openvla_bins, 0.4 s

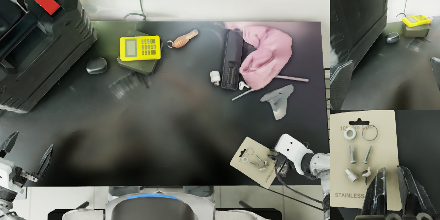R 291 118 864, -52 -9 85, 53 -81 24, 12. L -301 74 721, 35 -85 39, 94 35 -7, 82. Camera 881, 1 -12 -99

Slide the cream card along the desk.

125 135 127 130 126 136 35 128 128 128 128 128 128 255
